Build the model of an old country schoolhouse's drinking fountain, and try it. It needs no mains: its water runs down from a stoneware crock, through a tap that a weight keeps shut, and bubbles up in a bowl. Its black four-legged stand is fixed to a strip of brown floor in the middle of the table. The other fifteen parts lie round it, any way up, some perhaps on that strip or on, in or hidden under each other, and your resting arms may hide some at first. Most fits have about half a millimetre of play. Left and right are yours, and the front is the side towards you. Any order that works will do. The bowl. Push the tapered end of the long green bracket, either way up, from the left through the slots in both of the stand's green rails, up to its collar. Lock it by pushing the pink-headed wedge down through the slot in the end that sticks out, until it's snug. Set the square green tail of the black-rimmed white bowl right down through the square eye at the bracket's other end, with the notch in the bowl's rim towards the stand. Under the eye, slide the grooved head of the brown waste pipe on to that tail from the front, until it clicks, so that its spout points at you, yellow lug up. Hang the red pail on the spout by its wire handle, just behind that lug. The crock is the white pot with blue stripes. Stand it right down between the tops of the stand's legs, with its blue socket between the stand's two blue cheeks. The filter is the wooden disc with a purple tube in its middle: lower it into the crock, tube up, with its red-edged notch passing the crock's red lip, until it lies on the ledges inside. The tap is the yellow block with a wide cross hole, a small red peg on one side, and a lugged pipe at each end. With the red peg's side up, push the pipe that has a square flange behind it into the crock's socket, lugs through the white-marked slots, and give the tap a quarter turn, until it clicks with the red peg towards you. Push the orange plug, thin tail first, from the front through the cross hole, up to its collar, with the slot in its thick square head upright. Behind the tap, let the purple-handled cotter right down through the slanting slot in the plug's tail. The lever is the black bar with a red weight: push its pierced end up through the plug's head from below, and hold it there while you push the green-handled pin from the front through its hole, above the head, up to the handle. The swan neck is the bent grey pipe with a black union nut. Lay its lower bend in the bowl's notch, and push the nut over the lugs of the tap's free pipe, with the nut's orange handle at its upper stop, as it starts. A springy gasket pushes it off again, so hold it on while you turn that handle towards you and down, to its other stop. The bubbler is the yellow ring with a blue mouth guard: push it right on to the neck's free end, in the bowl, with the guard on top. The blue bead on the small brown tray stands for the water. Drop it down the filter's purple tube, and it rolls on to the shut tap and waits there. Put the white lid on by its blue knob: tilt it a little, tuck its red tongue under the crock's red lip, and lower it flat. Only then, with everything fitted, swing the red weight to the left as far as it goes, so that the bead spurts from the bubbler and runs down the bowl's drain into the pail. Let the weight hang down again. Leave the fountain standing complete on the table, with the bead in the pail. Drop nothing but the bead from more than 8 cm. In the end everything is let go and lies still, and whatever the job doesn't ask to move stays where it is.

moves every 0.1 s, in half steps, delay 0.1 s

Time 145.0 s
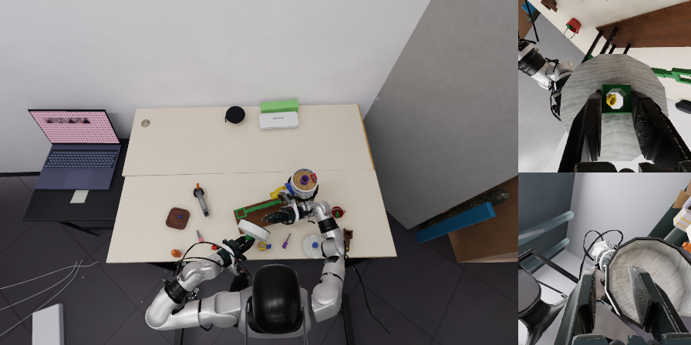C564 R502714307410468471458584536031e563727287 L491729296565552555424546546025e427708239

L503500497
hold
hold
hold
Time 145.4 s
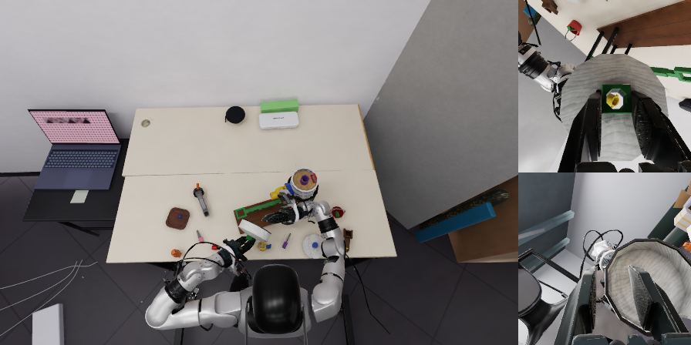C564 R502713307410468471458584536031e563727287 L491729296565552555424546546025e427707239

R489500486
R480498474497502500500
R482494476
R483490477497500503500
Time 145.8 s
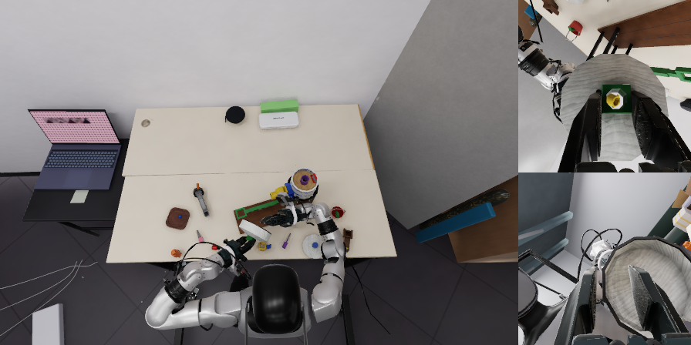C564 R500713304410468472459584535031e563730286 L491729295566552555424546547025e427707239

R483494480
R485498479496500501500
R489498483
R492498489e487524490
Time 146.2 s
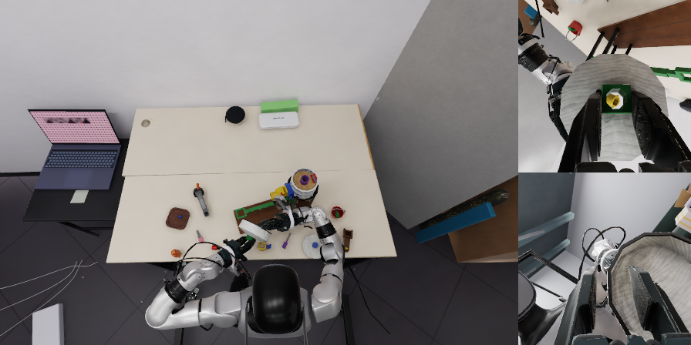C564 R497712301410467472459584534031e562733285 L491729296565552555424546547025e427707239

R493500490e485524493
R493502490
R493506490
R490504487
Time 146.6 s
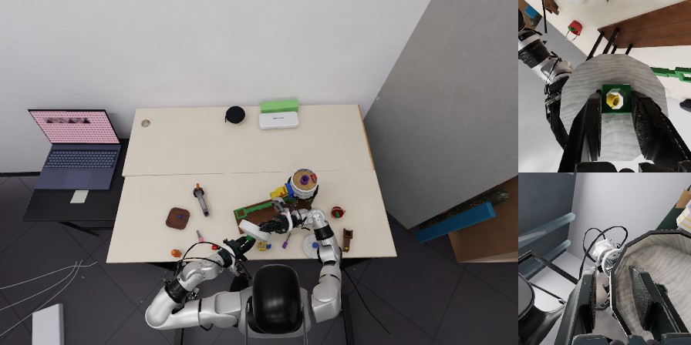C564 R496712299410467472458584534031e560736284 L491729296565552555424546547025e427707239

R494502491
R497502497
R499504499497500500469
R499504501497500500469
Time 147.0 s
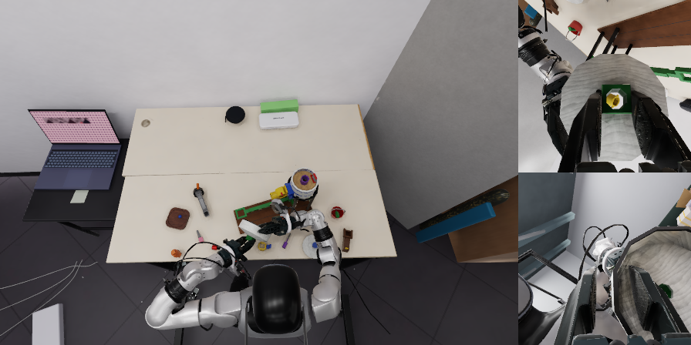C564 R495712298410467472458584534018e560737283 L491729296565552555424546547025e427707239

R499504501497500500482
R500502500497500503491
R500502500497500503491
R500500500499500501491
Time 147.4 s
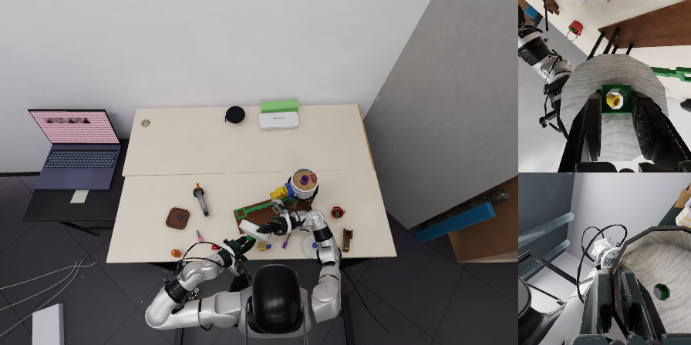C564 R495712298410467473458584534010e560737283 L491729295566552555425546547025e427707239

R499500499
hold
L500498500500500500522
L500498500500500500522
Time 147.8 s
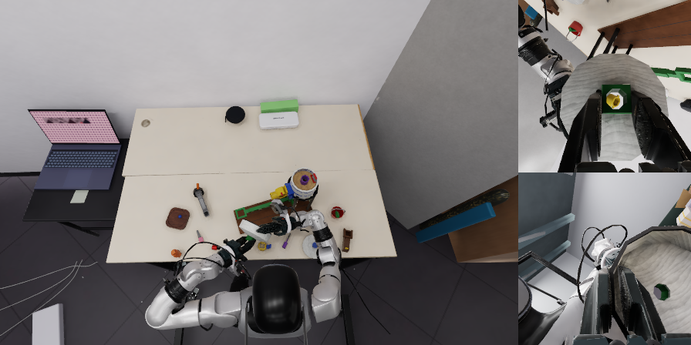C564 R495712298410466472458584534010e560737283 L491729296565552555424546547030e427707239

L499500499500500500516
hold
L494494491
L486488486
